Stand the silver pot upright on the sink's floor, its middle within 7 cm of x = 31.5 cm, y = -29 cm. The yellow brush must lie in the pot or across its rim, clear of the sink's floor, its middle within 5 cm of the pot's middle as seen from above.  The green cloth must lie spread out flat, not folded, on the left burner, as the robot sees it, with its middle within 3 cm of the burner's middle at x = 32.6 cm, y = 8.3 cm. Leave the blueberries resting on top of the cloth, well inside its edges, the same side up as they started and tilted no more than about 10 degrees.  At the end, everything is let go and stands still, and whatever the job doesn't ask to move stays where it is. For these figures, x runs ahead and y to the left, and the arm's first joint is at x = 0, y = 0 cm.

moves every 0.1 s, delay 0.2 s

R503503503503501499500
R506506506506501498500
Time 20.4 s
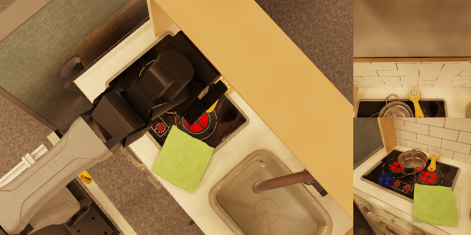C581 R510764310555568548566500425074

R506524506509503498494
R504545504510504500495
R503570500511506503493
R504579501512507504500
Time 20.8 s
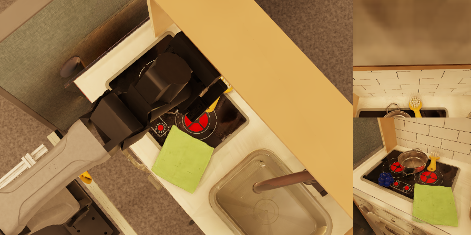C581 R512765311559562552565502424067

R504575500512507503500
R504565501512506502500
R503548501509504501500
R500540499505503503500
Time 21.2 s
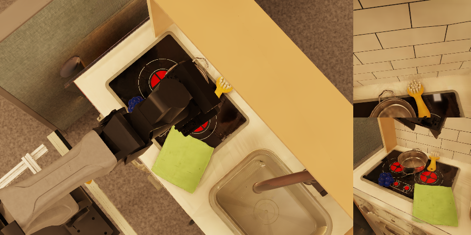C581 R510791308558563551559510420063

R498527500502501503500
R497518500501500503500
R496516499500500504500
R494518497499500505500
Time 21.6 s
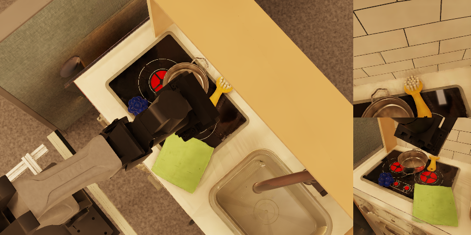C581 R511799308561560552556514419063

R493519496499500506500
R492520495498500506500
R492519495498500506500
R494513497498500504500
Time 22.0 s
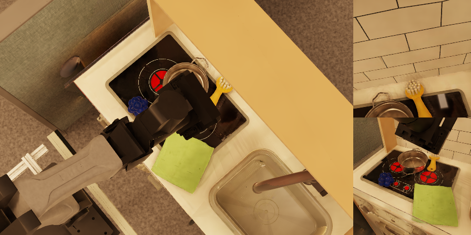C581 R512799309561559553556515419063

R497506498
hold
hold
hold
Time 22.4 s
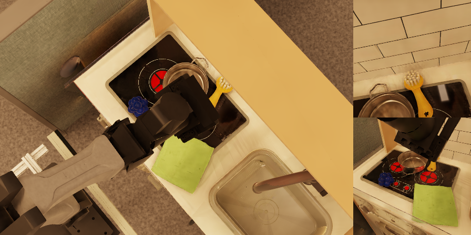C581 R510803308558562552556516419063

R506500504501500499500
R513499509502500498500
R525501517
R535499524503500497500
R544493531504500495500
R550487535506500493500
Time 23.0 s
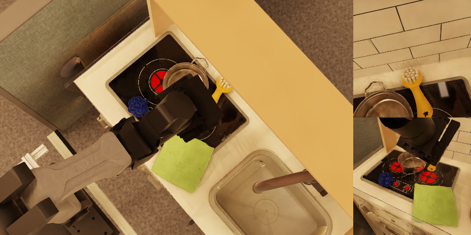C581 R512809309556565551555516418063

R549487534506500492500
R545491532506501493500
R532498524505501494500
R522502519504501495500
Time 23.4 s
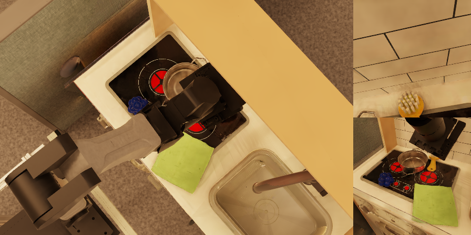C581 R523812317556565551555517418063

R514502514503500495500
R511502513503500495500
R510500511502500495500
R508501509502500496500
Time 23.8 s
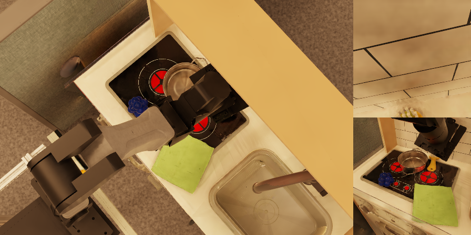C581 R527816320557564551554518418063

R504503507
R502504505500500498500
R501503504500500499495
R501502504500500499495
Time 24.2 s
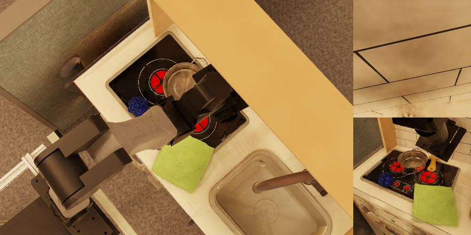C581 R529818321558563552555518418063

R501500504500500499495
R501500504500500498495
R501500504500500498495
R501500504500500498495
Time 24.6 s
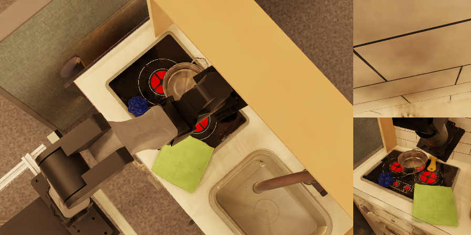C581 R529819321558563552554518418052

R500500503499500499495
R500500502499500499495
R501500500499500499495
R502500499499501500495
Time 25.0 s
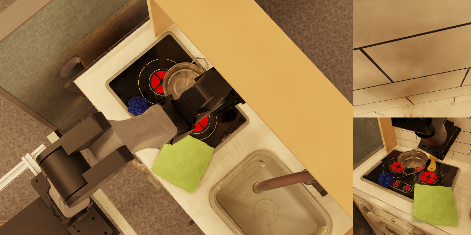C581 R529819322558562553555518419043

R502500499499501500495
R502500500500500500495
R501500500500500500495
R499496497498500502495
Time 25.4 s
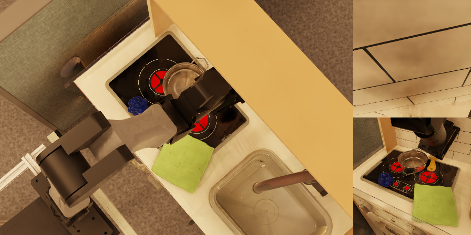C581 R529819322558562553555518419037

R497493494497500503495
R491479490497500503495
R486466486498500503508
R486459488500500500500
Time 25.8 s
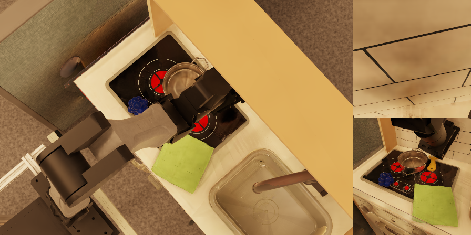C581 R528819322557563552555518418036

R490458492502500497500
R492474495
R493489494
R493496494
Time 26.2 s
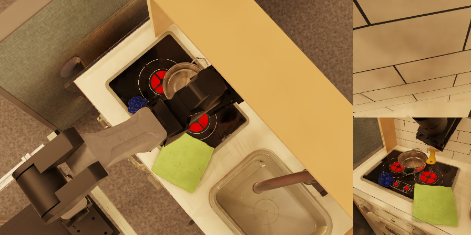C581 R526808320559561553555518418037

R494496495
R495494496
R495494496
R496493497
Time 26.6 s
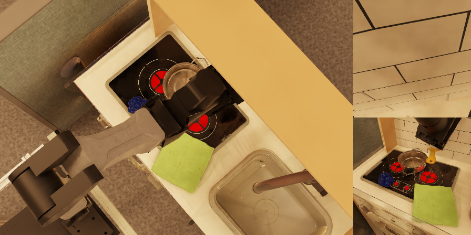C581 R526808320559562552555517418037

R498494498
R499498499
hold
R499502500
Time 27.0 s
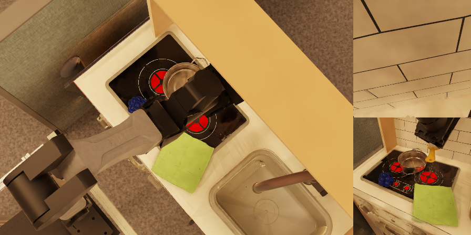C581 R525806319559562552555517418037

hold
hold
R490503496497498503500
R480505492495496505500
R465503492491493507500
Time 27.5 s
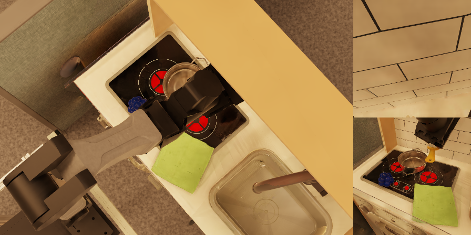C581 R524806319558562552555517418037

R453500495489489507500
R455497511488486507500
R462498521488485507500
R480505524491488504500
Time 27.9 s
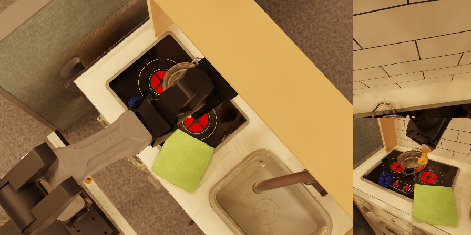C581 R515805318551568552560515421037

R497507526496492500500
R504518515497496499500
R506523510
R507518507500499497500
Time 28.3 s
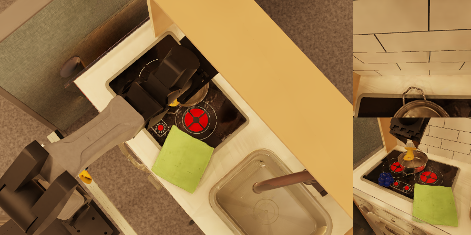C581 R506806324541575552568513428037

R505517505500499497500
R503513504499499498514
R504509505500500498510
R505506506500500497505
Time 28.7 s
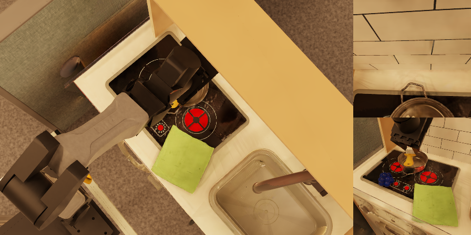C581 R506811324539576551569512428039

R505505506
R505506505
R504506505
R504505504
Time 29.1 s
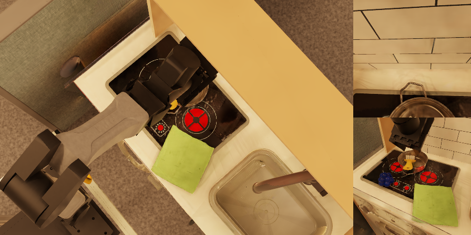C581 R506812324540576551569512428046

R502503502
R502501501
R501500500
hold
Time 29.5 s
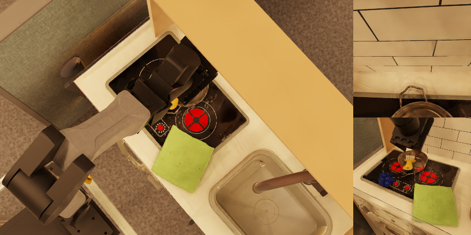C581 R507813325541576551569511428046

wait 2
R497496497499500502500
R494491494497500504500
R494478491498502504500
R494464489499505503500
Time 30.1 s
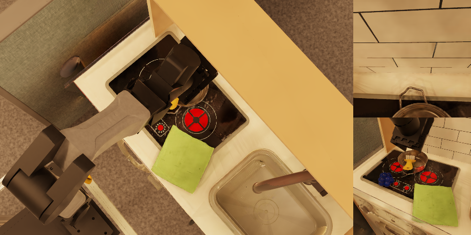C581 R507813325541576551569510428046

R493461477504512502495
R492465465507518500495
R483481449508523502495
R476499433505527506495
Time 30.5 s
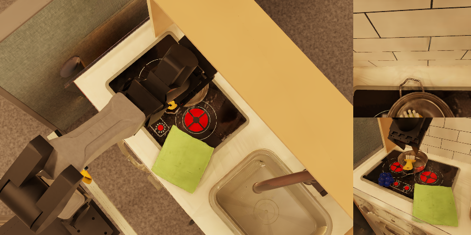C581 R505807322542576549566511426041

R478505443503522507495
R485501460503516505496
R492498480502509503500
R494499489501506503500
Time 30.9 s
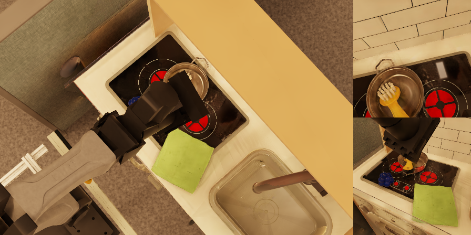C581 R500805305552573544550516415033

R494500492501504503507
R495500493500504503500
R495500493500503503500
R495499493501503503500
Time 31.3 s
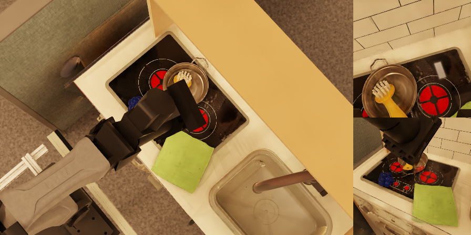C581 R500804303553573543546517413029

R496499495501503502500
R497499497
R497501498
R498502499
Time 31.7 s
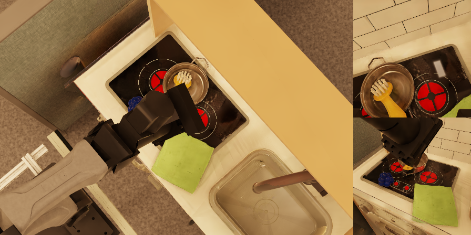C581 R499804302554573542544519412029

hold
hold
hold
hold
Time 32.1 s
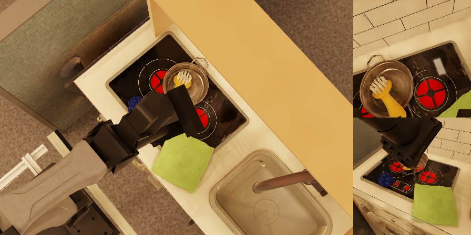C581 R498804301553574542543519412029

R508499506501499499500
R516498511502498497500
R529502518502498497500
R542503525503498496500
R548501531504498494500
R552496535507498492500
R542496532507497491500
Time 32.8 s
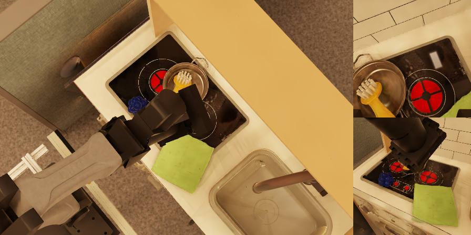C581 R503811302550578537540517410029

R532501527507497491500
R521503522506497492500
R516505519505497494500
R510507515503497495500
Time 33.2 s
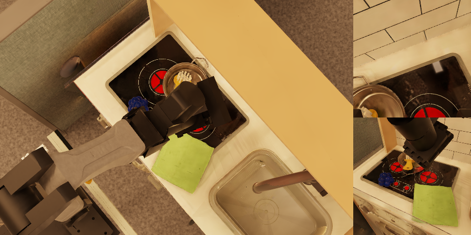C581 R511815307552577538539518410029

R506509511502497497500
R503509508501497498500
R502509508501497499500
R502506508501497498495
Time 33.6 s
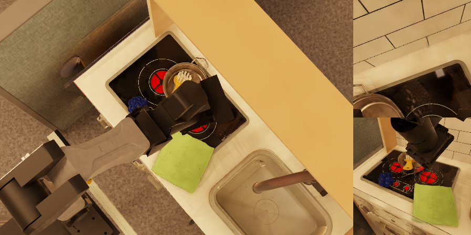C581 R513817309553575539540519410029

R503504509501497498495
R503502509501497498495
R504502509501497498495
R504501509501497498495
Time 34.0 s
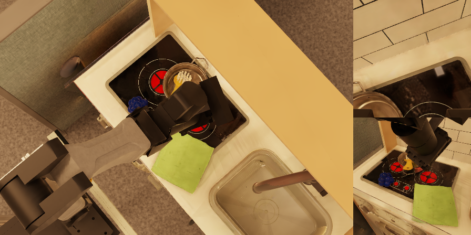C581 R513818309553576539540518410022

R504501509501497498495
R503500507501497498495
R504498506502498498495
R500493502500499500495
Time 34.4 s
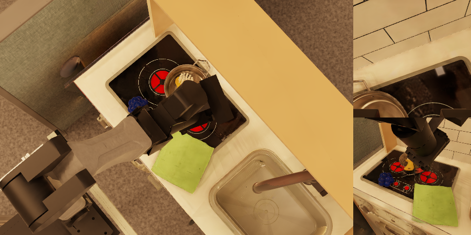C581 R513819309552576539541518410011

R495490498498499503495
R492478495498499503496
R490465492498499503500
R493458495500500500500
